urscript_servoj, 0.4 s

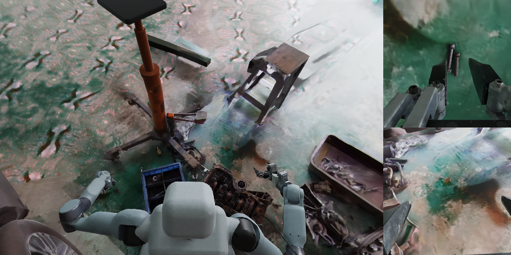R joints -101 43 69 106 35 -29 -40, 428 -456 396, 76 29 -58, 38 -93 3, 101. L joints 41 -20 31 -69 -136 22 -36, 338 600 89, 11 13 -99, 80 -60 0, 25. Camera -86 -3 1631, 54 1 -84, 3 -100 1
servoj([-1.7593, 0.7452, 1.2083, 1.8547, 0.6120, -0.5052, -0.7006]) # right
rq_move(0) # right
servoj([0.7197, -0.3423, 0.5341, -1.2045, -2.3800, 0.3799, -0.6298]) # left
rq_move(191) # left

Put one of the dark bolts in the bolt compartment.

servoj([0.7201, -0.3708, 0.5374, -1.1659, -2.3731, 0.3669, -0.6289]) # left
rq_move(194) # left
